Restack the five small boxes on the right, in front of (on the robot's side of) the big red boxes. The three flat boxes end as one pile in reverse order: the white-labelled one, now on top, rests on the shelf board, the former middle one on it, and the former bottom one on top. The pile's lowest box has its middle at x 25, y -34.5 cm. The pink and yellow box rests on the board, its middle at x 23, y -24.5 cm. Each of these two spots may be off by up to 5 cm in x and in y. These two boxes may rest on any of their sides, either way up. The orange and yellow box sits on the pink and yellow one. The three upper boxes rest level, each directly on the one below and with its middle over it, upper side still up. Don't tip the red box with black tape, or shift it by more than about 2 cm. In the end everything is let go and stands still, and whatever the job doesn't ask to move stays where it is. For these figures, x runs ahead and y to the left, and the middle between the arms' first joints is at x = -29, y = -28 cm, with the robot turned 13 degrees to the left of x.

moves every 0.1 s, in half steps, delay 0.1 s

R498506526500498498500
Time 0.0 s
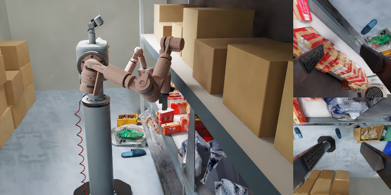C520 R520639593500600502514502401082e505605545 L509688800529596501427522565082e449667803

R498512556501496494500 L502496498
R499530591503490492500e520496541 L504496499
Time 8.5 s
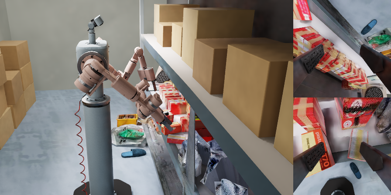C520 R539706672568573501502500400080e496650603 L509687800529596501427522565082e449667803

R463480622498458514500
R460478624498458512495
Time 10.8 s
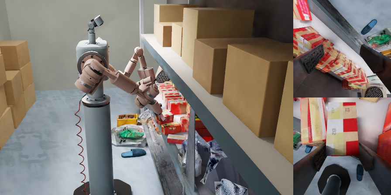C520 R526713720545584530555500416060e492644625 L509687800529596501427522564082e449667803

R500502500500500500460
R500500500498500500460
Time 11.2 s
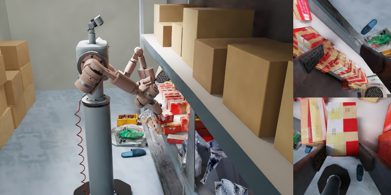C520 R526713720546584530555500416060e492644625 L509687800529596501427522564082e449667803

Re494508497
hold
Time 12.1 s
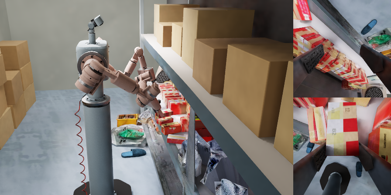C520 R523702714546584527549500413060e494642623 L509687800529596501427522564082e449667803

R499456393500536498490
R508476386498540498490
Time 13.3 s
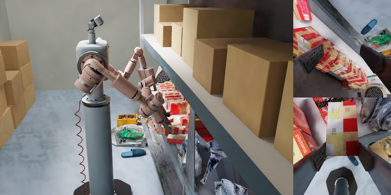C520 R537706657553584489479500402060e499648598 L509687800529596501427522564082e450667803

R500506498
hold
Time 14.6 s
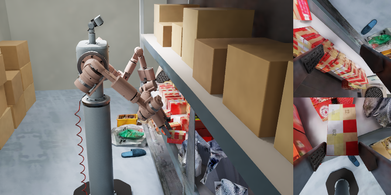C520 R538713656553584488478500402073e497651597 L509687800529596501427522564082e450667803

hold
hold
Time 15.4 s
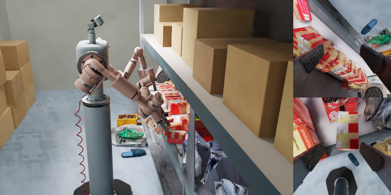C520 R534704663555583492486500401079e498648601 L509687800529596501427522564082e450667803

R476500614499458494500
R475510618501456494500
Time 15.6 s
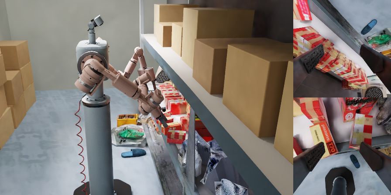C520 R531702674558582501501500400079e498647606 L509687800529596501427522564082e450667803

R473510619503456494500
R473510617503456492504
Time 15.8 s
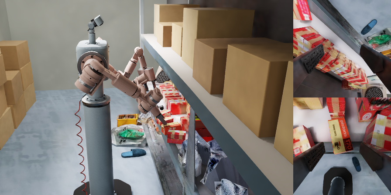C520 R528703687558581511518500402079e497647611 L509687800529596501427522564082e450667803

R473510617503456492500
R477518608503460494500
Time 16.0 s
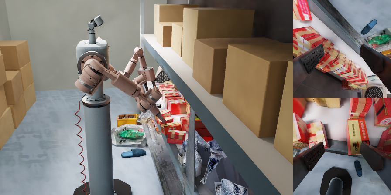C520 R526705699558579521534500406081e496646614 L509687800529596501427522564082e450667803

R480524598503464496500
R489530567502476498500
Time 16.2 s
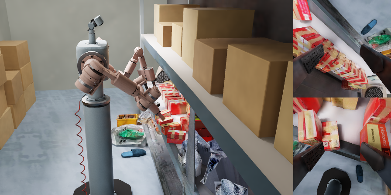C520 R524707710556577530548500412082e495646617 L509687800529596501427522564082e450667803

R495534538502488498500
R496522516
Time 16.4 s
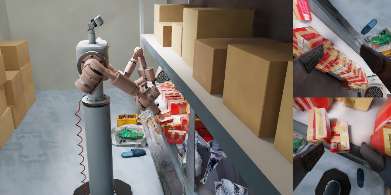C520 R523710717554576535554500416082e494646619 L509687800529596501427522564082e450667803

R497506504
hold
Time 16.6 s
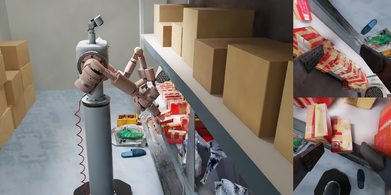C520 R523712718554576536555500417082e493647619 L509687800529596501427522564082e450667803

hold
R504510503
R507518505498498502500
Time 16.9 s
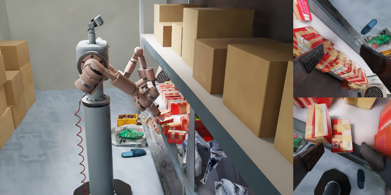C520 R523712718554576536555500417082e493647619 L509687800529596501427522564082e450667803

R507528505
R507534507
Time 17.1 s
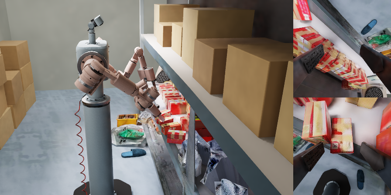C520 R524714718553577536556500417082e493647620 L509687800529596501427522564082e450667803

R503532505
R502528502
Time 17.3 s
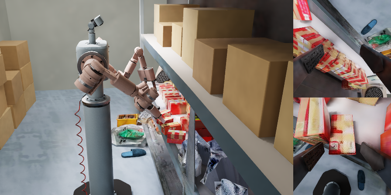C520 R525718719553577536556500417082e492648620 L509687800529596501427522564082e450667803

R500518502e486518496
R500510500e487518494
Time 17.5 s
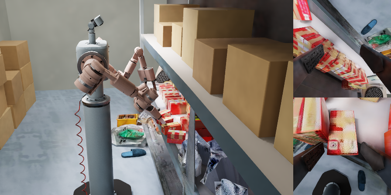C520 R525720719553577536556499417082e491649621 L509687800529596501427522564082e450667803

R498508500502500500460
R498504500500498500460
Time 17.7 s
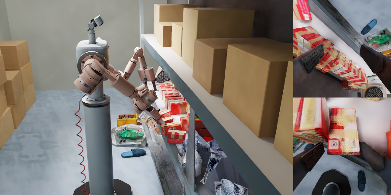C520 R525721720553577536557500418071e489651620 L509687800529596501427522564082e450667803

R500502500500498500460
R500500500500500500460
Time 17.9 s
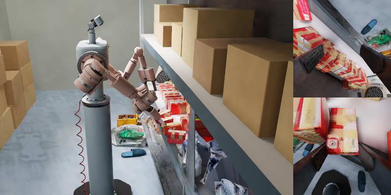C520 R525721720553577536557500418060e489651620 L509687800529596501427522564082e450667803

R500500500500500500460
hold
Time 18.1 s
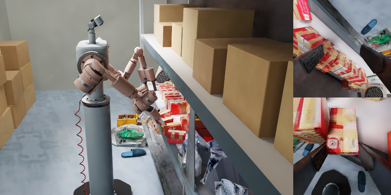C520 R525721720553577537557500418060e489651620 L509687800529596501427522564082e450667803

R499472490500504500490
R495442481500508500490
R491426446500522500490
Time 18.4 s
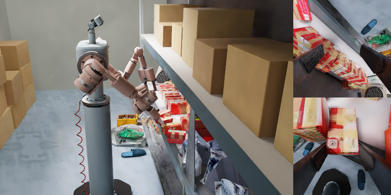C520 R523718718553577535556500417060e490651619 L509687800529596501427522564082e450667803

R488422411500534500490
R489434389500540498490
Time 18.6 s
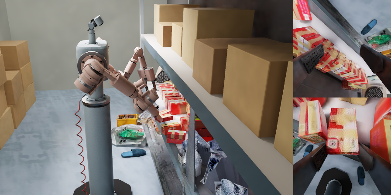C520 R522710711556577530547500412060e491650618 L509687800529596501427522564082e450667803

R491448380500546498490
R503458377498546500490
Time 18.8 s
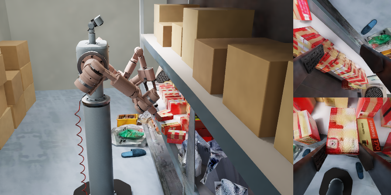C520 R521703698561577520531500405060e492650616 L509687800529596501427522564082e450667803

R515460377500546500490
R539470380500544500490
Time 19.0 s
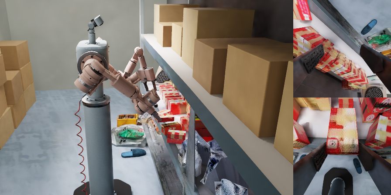C520 R522699685563577509514500401060e493650614 L509687800529596501427522564082e450667803

R561478383498540500490
R565492398500536500490
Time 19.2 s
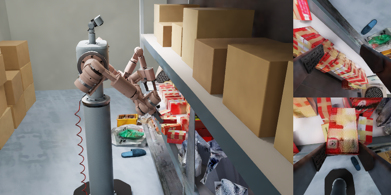C520 R526696673564577499498500400060e494650610 L509687800529596501427522564082e450667803

R561504410500532500490
R541520439500520500490e515492464
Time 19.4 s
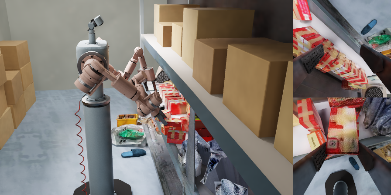C520 R533696663563577491486500401060e496650605 L509687800529596501427522564082e450667803

R523530465500512498490e508496475
R510518485
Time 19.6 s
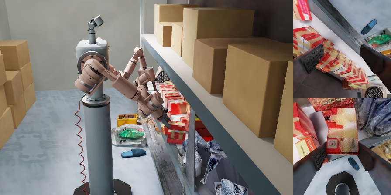C520 R537698657562577487478501402060e497649602 L509687800529596501427522564082e450667803

R503506496
hold
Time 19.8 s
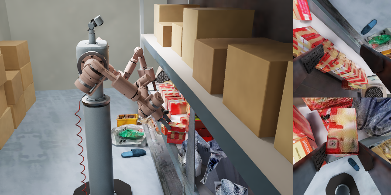C520 R538700656563577486477500403060e498649601 L509687800529596501427522564082e450667803

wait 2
R500510500498498502490
R500522500
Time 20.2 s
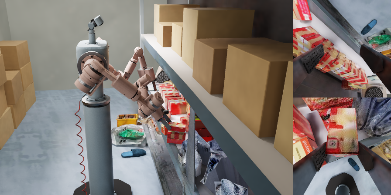C520 R538700656563577486477500403060e498649601 L509687800529596501427522564082e450667803

R500522500
R500518500
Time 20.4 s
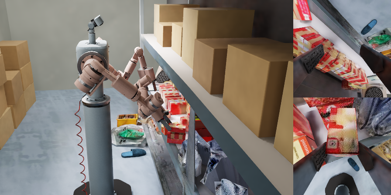C520 R538702657562577486478500402060e497650600 L509687800529596501427522564082e450667803

R500512500
R500506500
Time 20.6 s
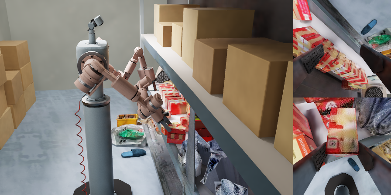C520 R538704657562577486478500402060e497650600 L509687800529596501427522564082e450667803

R500504500500500500519e508490499
R500502500500500500519e508490499
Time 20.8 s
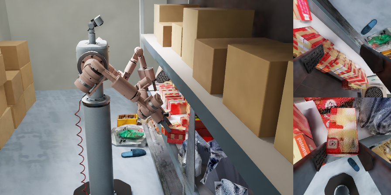C520 R537705656562577486478500402064e497650600 L509687800529596501427522564082e450667803

R502500500500498500510
hold
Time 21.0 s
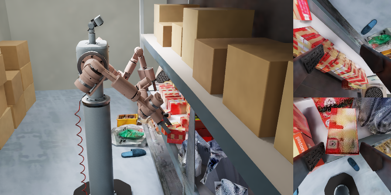C520 R537705656562577486478500402079e497650600 L509687800529596501427522564082e450667803

hold
hold
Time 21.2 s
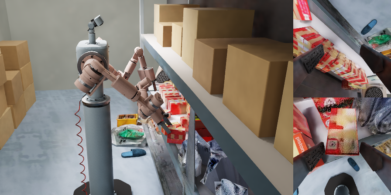C520 R538705656562577486478500402079e497650600 L509687800529596501427522564082e450667803

hold
R494476503
R489450505
R490440529499486496500
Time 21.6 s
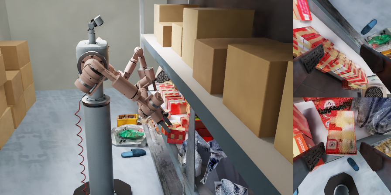C520 R537702656562577485478499402079e498649600 L509687800529596501427522564082e450667803

R492440553499472492500
R500470569501464492500
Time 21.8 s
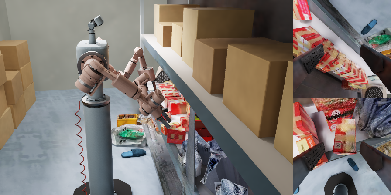C520 R536696660564576490485499401079e500646602 L509687800529596501427522564082e450667803

R510502574501460492500e517476494
R512518574501458490504e516478486
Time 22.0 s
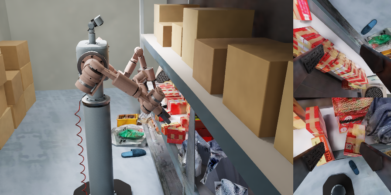C520 R536693668567574500499500400079e501644603 L509687800529596501427522564082e450667803

R512520572501458490500
R511532564501462492500
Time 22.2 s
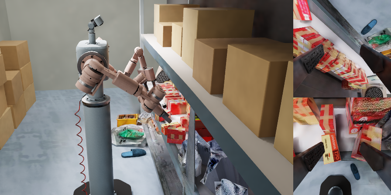C520 R537695677569572511516500401081e502642602 L509687800529596501427522564082e450667803

R510542558503466492500
R507546533503480494500
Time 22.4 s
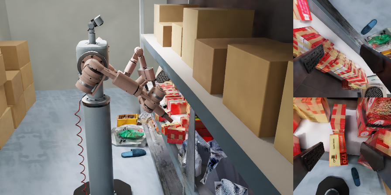C520 R538699684569569522529501404082e503642600 L509687800529596501427522564082e450667803

R506546513500492498500
R503526505e500502500
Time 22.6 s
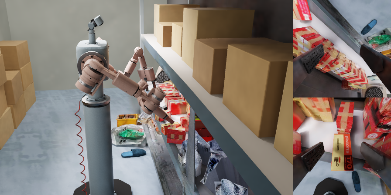C520 R539703687569568526535501406082e502643598 L509687800529596501427522564082e450667803

R500506502
hold
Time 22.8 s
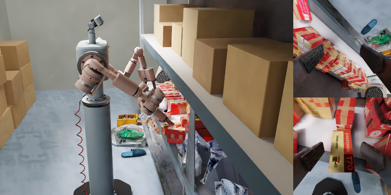C520 R540706686569568526535500407082e502644598 L509687800529596501427522564082e450667803

hold
hold
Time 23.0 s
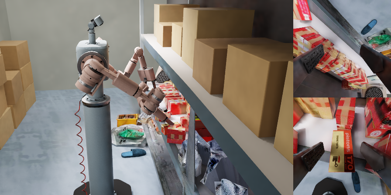C520 R539706686568568526536500407082e502644598 L509687800529596501427522564082e450667803

hold
R502512500
R506522503
R506536503500498500500
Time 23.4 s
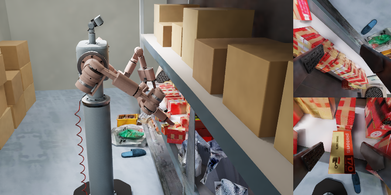C520 R540707687569568526536500407082e502644598 L509687800529596501427522564082e450667803

R506546503
R504542501
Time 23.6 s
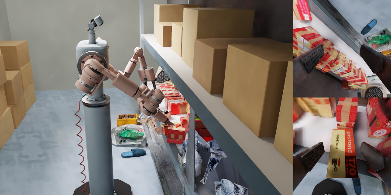C520 R541711687569567527537500407082e501645598 L509687800529596501427522564082e450667803

R500534500
R500522502
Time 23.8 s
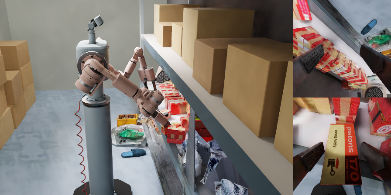C520 R542715687569568527537500407082e500647598 L509687800529596501427522564082e450667803

R500512500
R500506500500498500460
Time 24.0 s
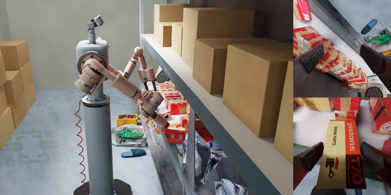C520 R542717687569568527537500407082e499648598 L509687800529596501427522564082e450667803

R500506500500500500460
R500502500500500500460
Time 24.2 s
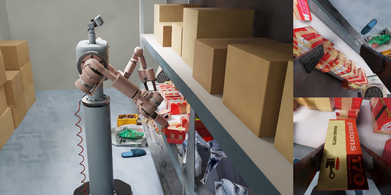C520 R542717688569567528537500407060e499648598 L509687800529596501427522564082e450667803

R498500500500500502460
R498502500500500502460
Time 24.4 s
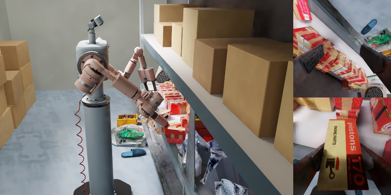C520 R542717688569567528537500407060e499648598 L509687800529596501427522564082e450667803

R500502500
hold
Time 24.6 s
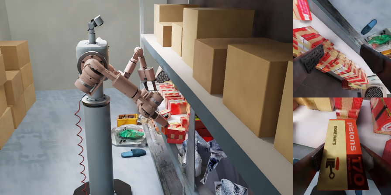C520 R542717688568568528537500407060e499648598 L509687800529596501427522564082e450667803

R499472496 L508506473506502499500
R497442494500502500490 L516512446512502498500
R493412477498512500490 L525520411521504495500
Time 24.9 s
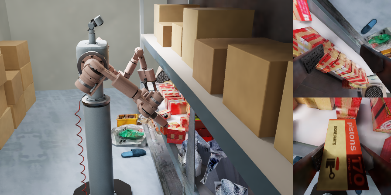C520 R540715687567569527537500407060e500647598 L510688796529596504427520565082e450668800

R491388460500522498490 L532526385525506493500
R490390440500530498490 L534528373527508494500
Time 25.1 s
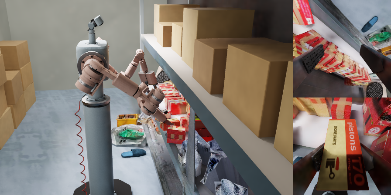C520 R539705683569569522531499405060e502643598 L513691787531594512428516567082e451669793

R490400426500536500490 L536528374527506492500
R496414413500538500490 L536528374525506491500
